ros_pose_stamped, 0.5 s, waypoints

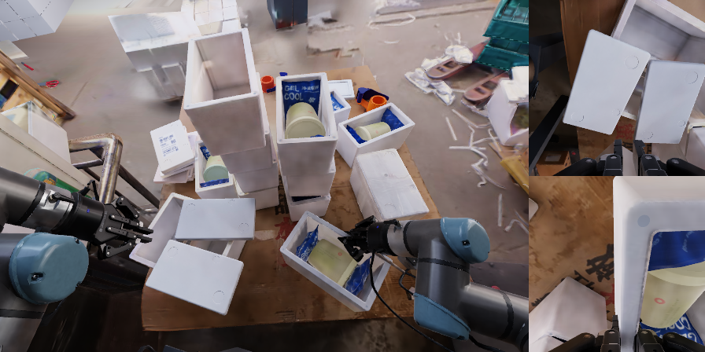R 454 -65 221, 18 55 -82, -92 39 7, 14. L 303 391 412, 14 -37 -92, 95 30 2, 15. Camera 203 22 919, 50 23 -84, 23 -96 -12
right_pose: {position: {x: 0.4545, y: -0.0646, z: 0.2211}, orientation: {x: -0.517, y: 0.801, z: 0.191, w: 0.233}}
right_gripper: {position: 0.0137}
left_pose: {position: {x: 0.3034, y: 0.3907, z: 0.4122}, orientation: {x: 0.579, y: 0.790, z: -0.111, w: 0.168}}
left_gripper: {position: 0.0149}

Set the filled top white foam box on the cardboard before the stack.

right_pose: {position: {x: 0.4542, y: -0.0596, z: 0.1388}, orientation: {x: -0.559, y: 0.773, z: 0.206, w: 0.219}}
right_gripper: {position: 0.0000}
left_pose: {position: {x: 0.2826, y: 0.3970, z: 0.3798}, orientation: {x: 0.715, y: 0.673, z: -0.139, w: 0.131}}
left_gripper: {position: 0.0146}
